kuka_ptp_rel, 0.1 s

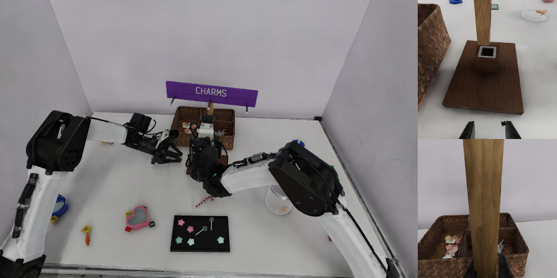R joints 55 138 90 48 62 1, 455 -12 170, 99 -12 0, -12 -99 -2, 16. L joints -18 139 96 -14 59 53, 454 100 48, -1 -90 -43, -100 1 0, 28. Camera -163 -11 691, 75 0 -67, 2 -100 2

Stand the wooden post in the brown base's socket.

R: PTP_REL {A1 0.07, A2 -0.02, A3 -0.16, A4 0.04, A5 0.04, A6 0.00}
R: GRIP(0.0)
L: PTP_REL {A1 -0.05, A2 0.11, A3 0.05, A4 -0.09, A5 -0.14, A6 0.12}
L: GRIP(27.2)
